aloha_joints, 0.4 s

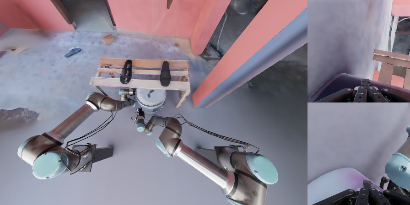R joints 147 14 48 -196 -129 91, 477 170 77, 83 12 -55, 39 58 71, 0. L joints 66 20 41 -203 -139 110, 689 122 75, 16 -90 -40, 25 -36 90, 0. Camera 104 4 1178, 38 1 -92, 1 -100 -1
[1.157, 0.356, 0.720, -3.546, -2.433, 1.924, 0.00, 2.566, 0.237, 0.832, -3.417, -2.252, 1.591, 0.00]

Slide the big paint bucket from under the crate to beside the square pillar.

[1.157, 0.356, 0.720, -3.546, -2.433, 1.925, 0.00, 2.579, 0.248, 0.795, -3.384, -2.261, 1.603, 0.00]
